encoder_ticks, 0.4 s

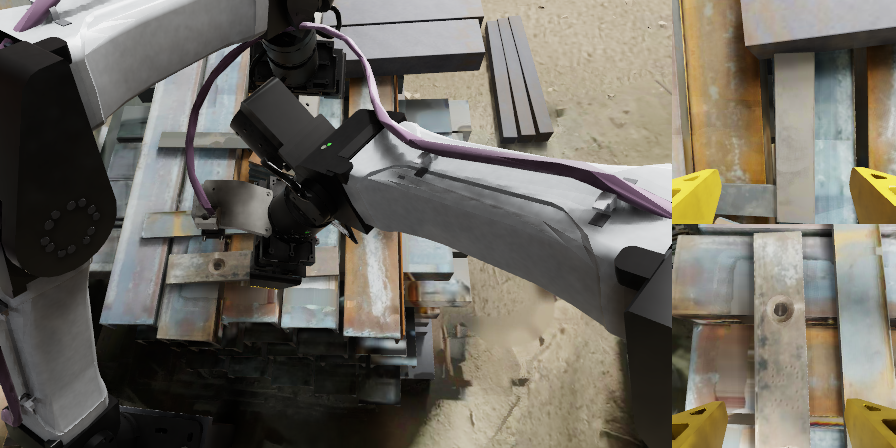R joints 53 116 84 -32 -23 -40, 234 135 62, -8 55 -83, 99 14 0, 60. L joints -23 124 104 -51 -14 -24, 467 118 81, 38 9 -92, 6 -100 -8, 67. Camera 52 -2 554, 41 9 -91, 11 -99 -5
2648,3373,3002,1682,1787,1593,60,1782,3459,3228,1468,1892,1778,67

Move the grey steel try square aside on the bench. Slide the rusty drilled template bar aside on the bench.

2651,3378,2998,1684,1787,1598,60,1782,3459,3228,1468,1892,1778,65
